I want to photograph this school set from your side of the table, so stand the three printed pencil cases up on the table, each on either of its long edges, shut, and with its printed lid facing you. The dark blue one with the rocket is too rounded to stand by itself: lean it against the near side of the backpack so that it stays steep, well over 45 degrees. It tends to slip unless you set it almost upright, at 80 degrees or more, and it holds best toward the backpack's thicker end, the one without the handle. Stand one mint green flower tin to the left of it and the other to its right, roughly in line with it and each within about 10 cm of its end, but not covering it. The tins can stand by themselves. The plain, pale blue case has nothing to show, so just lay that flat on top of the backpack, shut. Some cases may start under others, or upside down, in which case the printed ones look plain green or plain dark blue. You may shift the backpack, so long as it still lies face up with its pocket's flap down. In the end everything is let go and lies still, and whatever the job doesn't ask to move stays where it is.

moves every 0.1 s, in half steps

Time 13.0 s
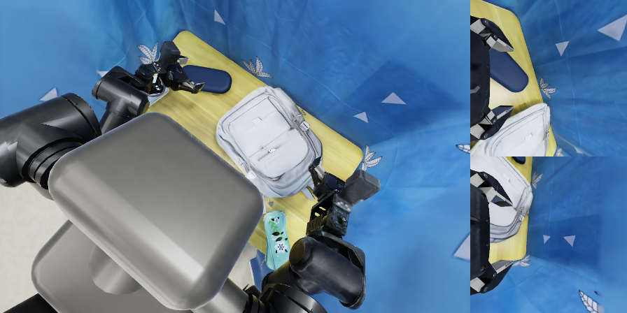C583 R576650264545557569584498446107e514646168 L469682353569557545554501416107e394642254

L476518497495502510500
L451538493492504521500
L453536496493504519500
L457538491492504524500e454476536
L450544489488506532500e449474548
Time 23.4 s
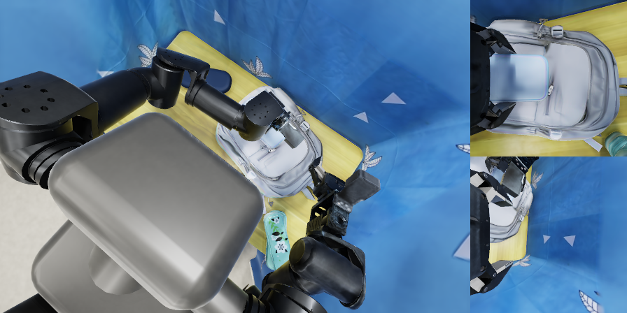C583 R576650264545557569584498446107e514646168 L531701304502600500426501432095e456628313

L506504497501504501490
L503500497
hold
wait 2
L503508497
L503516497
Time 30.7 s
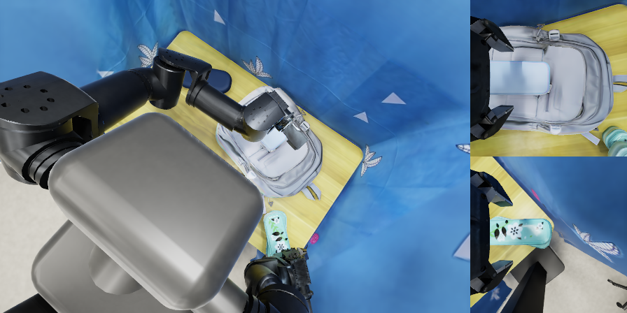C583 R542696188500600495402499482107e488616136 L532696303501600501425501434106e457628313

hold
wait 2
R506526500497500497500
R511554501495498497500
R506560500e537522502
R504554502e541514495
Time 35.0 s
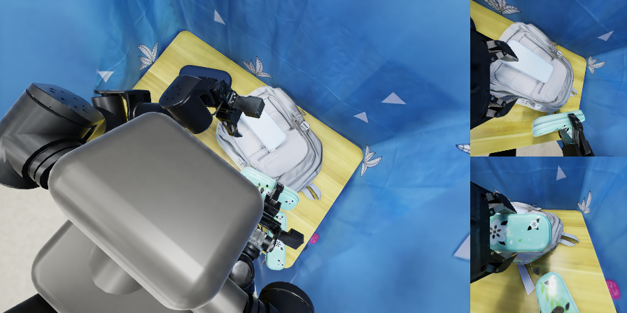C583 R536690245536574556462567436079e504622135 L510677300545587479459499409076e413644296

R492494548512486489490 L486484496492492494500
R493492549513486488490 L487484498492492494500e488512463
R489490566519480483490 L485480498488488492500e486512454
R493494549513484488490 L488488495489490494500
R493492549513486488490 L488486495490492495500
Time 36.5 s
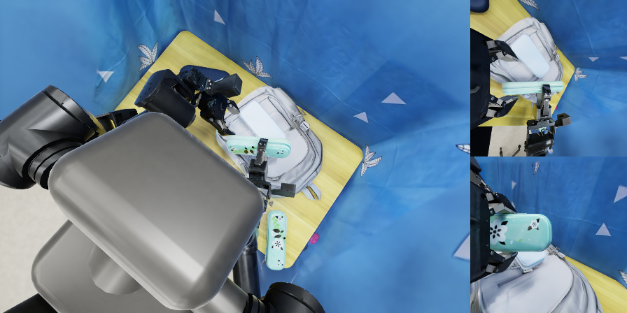C583 R528682286527532591516592463079e511640154 L502668298560574470482476405076e408648279

R494488538507494493490 L504502496496496498500
R494490532506494495490 L504502496
R497492527504496496490 L503502497497498500500
R497492521504498496490 L503502497496496498500
R496492517 L504502499
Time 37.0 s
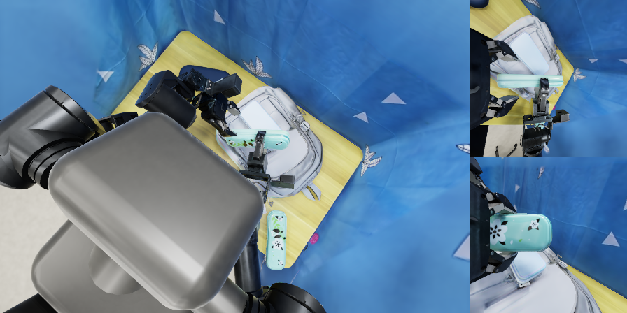C583 R526680292525528593521592467079e511642159 L503669297562573469484474405076e409648276

R496494514503498497490
R498494515 L503500497
R498494515503496497490 L503500497499498499500
R496494514e516506509 L503500497
R500496508
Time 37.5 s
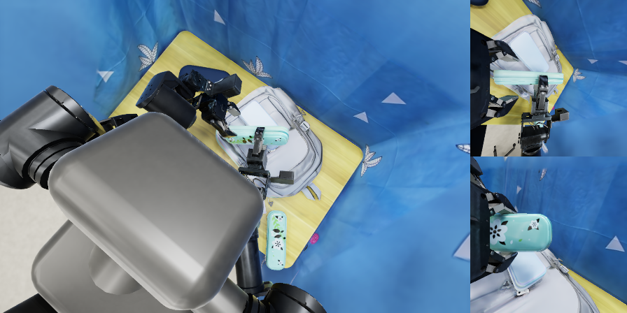C583 R526680295524526594523592469079e513643161 L503669297562572469485473405076e409649275

R501496504
hold
hold
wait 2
R499498501503500500504 L520522493
R500498500 L539544487500502497500
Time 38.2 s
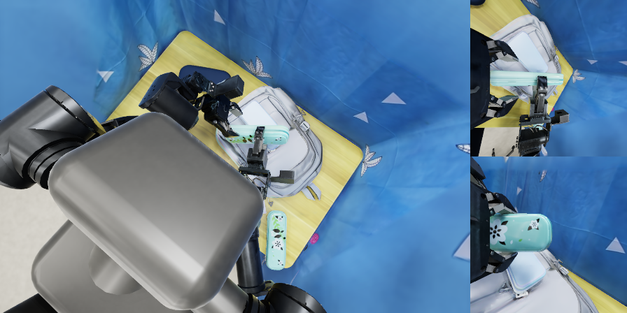C583 R526679296523525594523593470079e513643162 L506672297563572470484474405076e411649273

L534542481
L525536483
L528536483
L522530483
L515520487e500500506
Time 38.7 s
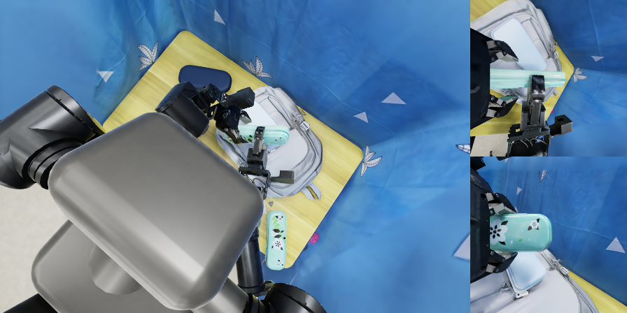C583 R526679296523525594523593470079e513643162 L513680293563571469484473405076e415650268

Re511500501 L506510492499500499494e494498511
Re511500501 L499504501500500500494
L497502503501500501488
L497500503501500501488
L497500500500500500488
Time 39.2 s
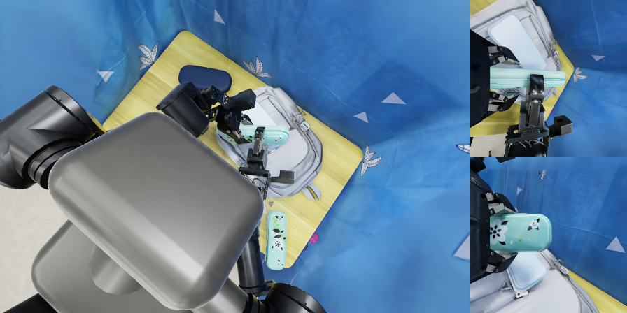C583 R526679296523525594523593470079e514644162 L514681292564571469484473405061e415650269

L497500500500500500488
L497502500500500500488
L499500501500500500488
L499500501500500500488
L500500500500500500488
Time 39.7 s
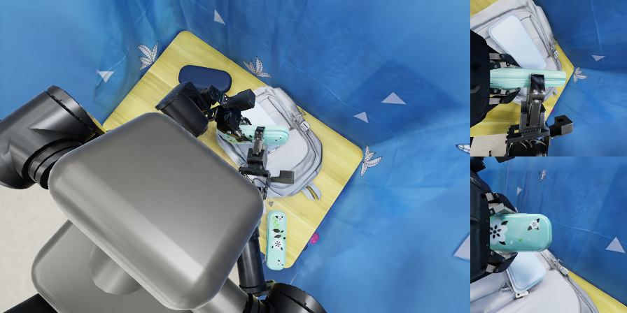C583 R526679296523525594523593470079e515644162 L514681292564571469484473405043e414650269

L500500500500500500488
L500500500500500500488
L500500500500500500494
L500500500500500500494
R499500501500500500528 L500500500500500500494
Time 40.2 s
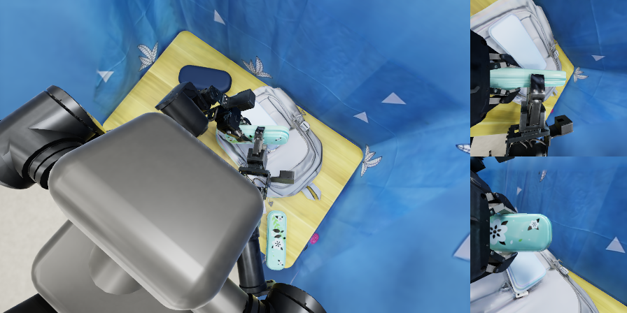C583 R526679296523525594523593470079e515644162 L514681292564571469484473405042e414650269

R499500501500500500528 L500500500500500500504
R500500500500500500521
R500500500500500500505
hold
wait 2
R495496480
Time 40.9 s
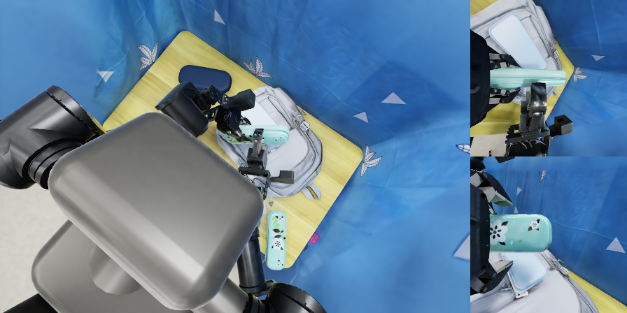C583 R526679295523524594523593470107e515643161 L514681292564571469484473405042e414650269

R494490460
R491488439497502503500 L490502507500502500500
R490486429497504505500 L480506510501504501500
R489490440497504505500 L478506512
R503508449494508511500 L464506516501506499500e455488519
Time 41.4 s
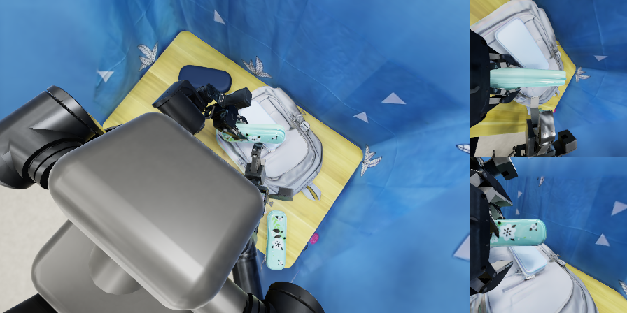C583 R524676283525526593520593469107e514637151 L511682294562571468483473405042e412650270

R517518453491514516500 L445508528504510496500e436482522
R521522452489516518500 L430512542507510499500
R512512468494508511500 L453508523503506500500
R517520466492510512500 L456508523504506499500
R529530455491514516500e481480479 L445506525504510496500
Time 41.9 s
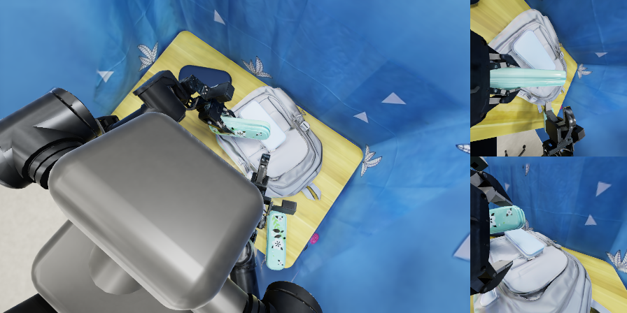C583 R529682272531538587501592460107e512632144 L497683301562570465472478406042e398645273

R530530452489514515500e480480478 L436510533506510500500
R528530448489518518500 L436510531506510500500
R530532444489520521500 L437508532507512499500
R524528452489516518500 L446508527506508500500
R523524450488516516500 L448508525504508502500
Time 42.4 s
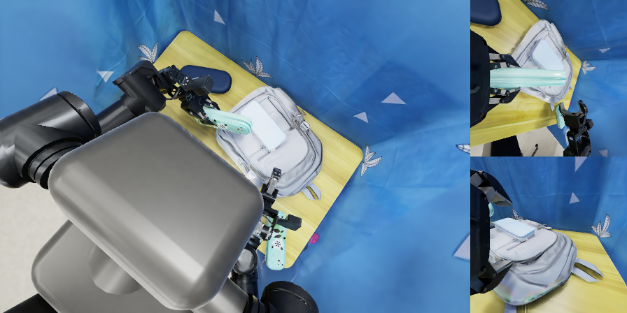C583 R536689261536550579482586453107e509628140 L484684308560571464464484408042e387640274

R524526443488520519500 L445508525506510500500
R518520454492516515500 L455508524504508502500
R517518450492516515500 L455508522504508502500
R520522439489522521500 L450508526506510500500
R514516455492516515500 L461508519504506502500
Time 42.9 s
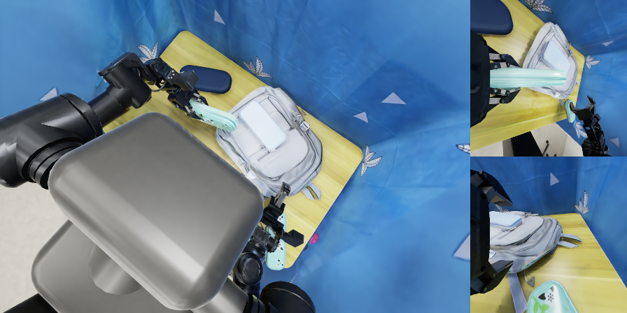C583 R542696246539564566458576451107e507623135 L471685314556573462455489412042e380634276

R511512455492516515500 L461508519505506503500
R513516440487522522500e470478487 L453508523505510503500
R511510458492516515500e474484491 L465508518503506503500
R509508457494518514500 L468510518504506504500
R509512441490524522500 L459510520507510505500
